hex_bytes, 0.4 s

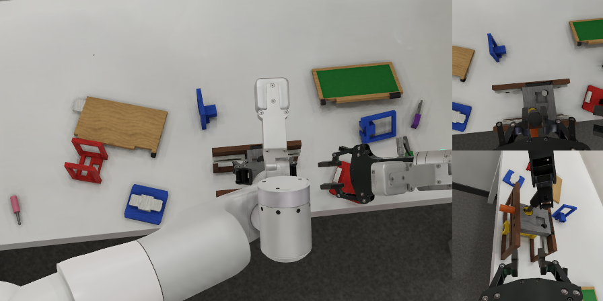R 163 933 350, -85 50 14, -11 -43 90, 27. L 55 901 357, -5 81 59, 100 0 8, 17. Camera 1060, 0 92 39, 100 0 0

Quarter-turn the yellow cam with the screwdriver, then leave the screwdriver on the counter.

8008008008008008009BF7F07FA812800800800FFF
